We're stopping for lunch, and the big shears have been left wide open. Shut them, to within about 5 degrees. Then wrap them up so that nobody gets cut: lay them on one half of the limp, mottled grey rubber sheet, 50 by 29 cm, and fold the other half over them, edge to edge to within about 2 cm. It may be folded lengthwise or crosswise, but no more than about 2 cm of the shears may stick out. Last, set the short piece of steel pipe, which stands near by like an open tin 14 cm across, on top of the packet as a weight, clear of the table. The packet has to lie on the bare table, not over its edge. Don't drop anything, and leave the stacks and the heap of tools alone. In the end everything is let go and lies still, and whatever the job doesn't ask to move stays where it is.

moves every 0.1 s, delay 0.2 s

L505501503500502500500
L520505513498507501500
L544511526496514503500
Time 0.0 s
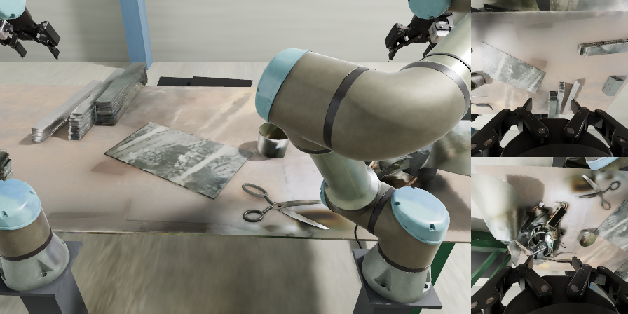C535 R614580479501588547400500502087 L367580488503589546400501505088

L571519537494522505500
L595527540494529507500
L618538538493535508500
L639548529492539509500
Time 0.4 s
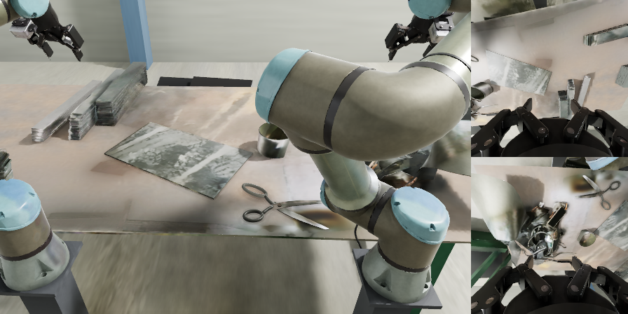C535 R614580479501588547400500502087 L384585498508591540403497524088

L595534516494526505500
L604541504494528506500
L622554490494533507500
L610550489495529507500
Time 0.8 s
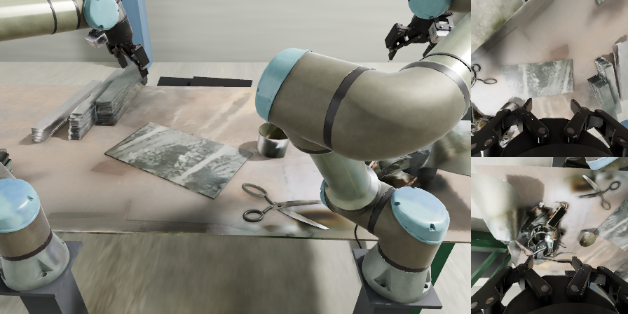C535 R614580479501588547400500502087 L425599507513595528421493561088

L608555474495529507500
L617566457495532508500
L604560460495529507500
L592562449496528506500
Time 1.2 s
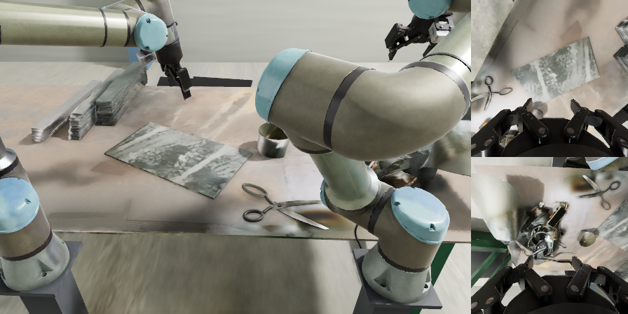C535 R614580479501588547400500502087 L465618501513598516450492586088

L591569435496530506500
L581562441496526506500
L564558439497523506500
L558559435497523506500
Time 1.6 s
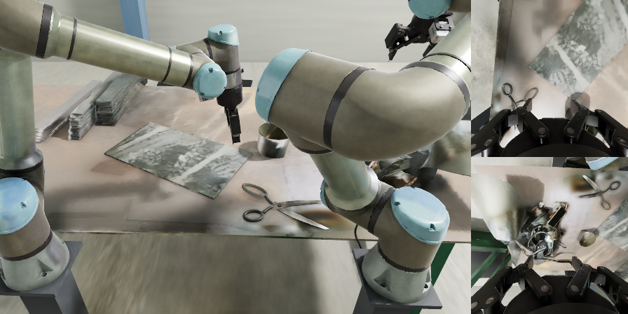C535 R614580479501588547400500502087 L499640483509599507483494598088

L566574416497528507500
L545556435497521505500
L525535458498513503500
L511516482499506501500
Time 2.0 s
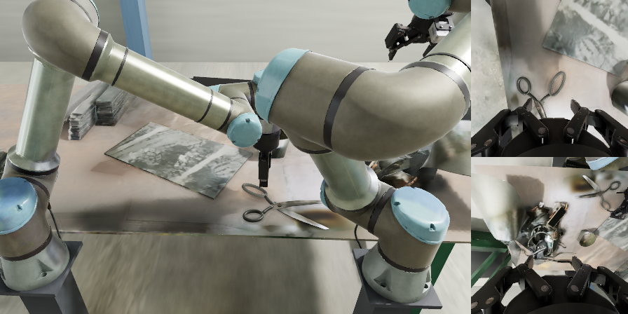C535 R614580479501588547400500502087 L523666456501600501517499599088

L503504495
hold
hold
hold
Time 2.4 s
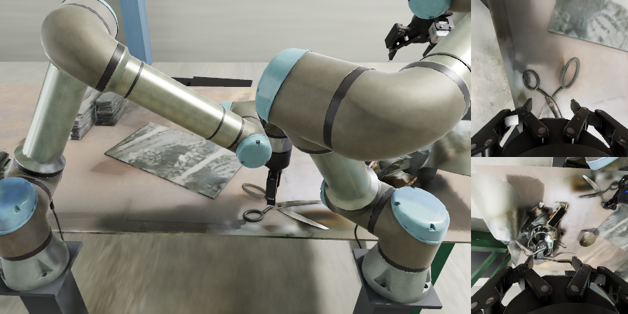C535 R614580479501588547400500502087 L528672448500600500525500597088

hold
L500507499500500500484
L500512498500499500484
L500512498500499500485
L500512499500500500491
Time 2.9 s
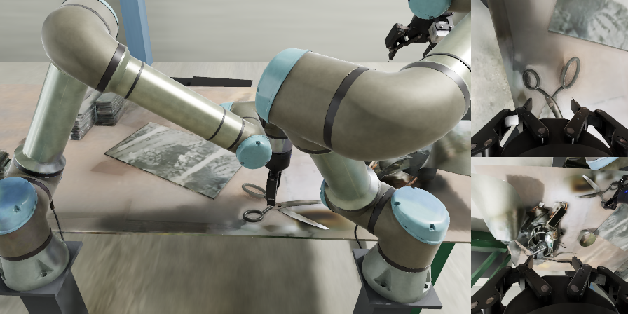C535 R614580479501588547400500502087 L528673448500600500525500597080

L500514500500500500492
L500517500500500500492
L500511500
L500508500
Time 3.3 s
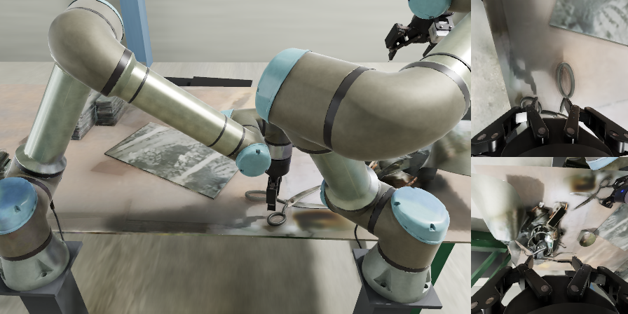C535 R614580479501588547400500502087 L528678448500600500525500597064

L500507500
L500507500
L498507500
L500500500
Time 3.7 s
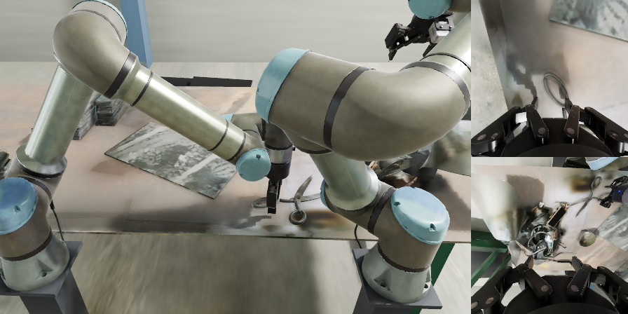C535 R614580479501588547400500502087 L529680448501600500524500597064

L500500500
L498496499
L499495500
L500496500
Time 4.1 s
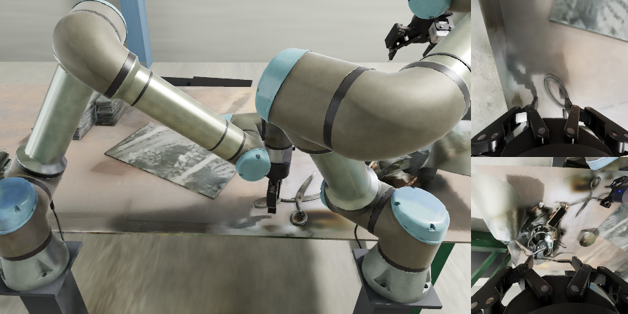C535 R614580479501588547400500502087 L528680448500600500524500597064

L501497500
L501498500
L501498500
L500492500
